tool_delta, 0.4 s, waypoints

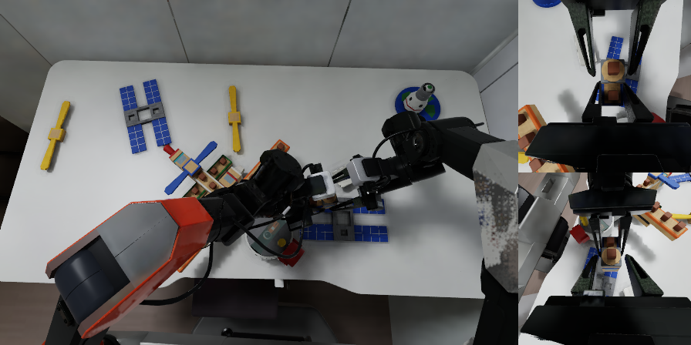R 148 585 147, -79 59 -19, -21 2 98, 45. L 124 608 140, 76 63 15, 21 -2 -98, 31. Camera 690, 0 95 32, 100 0 0

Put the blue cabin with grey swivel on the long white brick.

R502498448500500501499 L504497494505500496469
